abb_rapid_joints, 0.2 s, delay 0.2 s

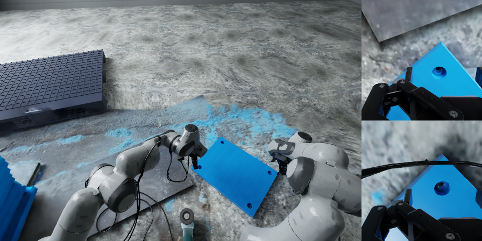R joints -41 22 9 -123 0 142 -122, 480 -678 76, 0 7 -100, -100 0 0, 88. L joints -36 50 -11 -72 4 122 43, 532 -155 91, -5 -8 -100, 100 4 -6, 88. Camera -47 -65 1133, 68 -1 -73, -3 -100 -2
T_ROB_R: MoveAbsJ [-41.2,21.7,9.0,-122.8,-0.1,142.4,-121.8], vmax, fine, tool0;
T_ROB_R: g_MoveTo 87.6;
T_ROB_L: MoveAbsJ [-35.8,50.3,-11.5,-72.2,4.2,122.5,42.9], vmax, fine, tool0;
T_ROB_L: g_MoveTo 87.6;

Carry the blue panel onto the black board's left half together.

T_ROB_R: MoveAbsJ [-42.1,22.3,8.9,-122.1,-0.3,142.3,-123.9], vmax, fine, tool0;
T_ROB_L: MoveAbsJ [-36.3,53.3,-11.5,-68.3,4.5,120.8,43.6], vmax, fine, tool0;
